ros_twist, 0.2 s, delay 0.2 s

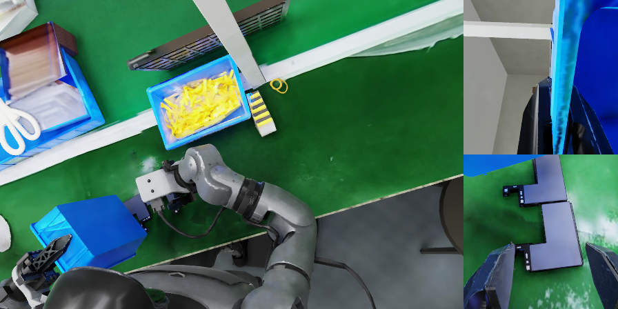R 174 117 54, -30 66 -69, 91 41 -1, 58. L 90 213 238, 70 -71 2, 0 -3 -100, 3. Camera 177 -206 854, 9 22 -97, 3 -97 -22

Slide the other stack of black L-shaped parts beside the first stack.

right_twist: {linear: {x: 0.013, y: -0.132, z: 0.037}, angular: {x: 0.35, y: 0.14, z: -0.26}}
right_gripper: {position: 0.065}
left_twist: {linear: {x: 0.000, y: -0.004, z: 0.000}, angular: {x: 0.01, y: -0.01, z: 0.01}}
left_gripper: {position: 0.000}
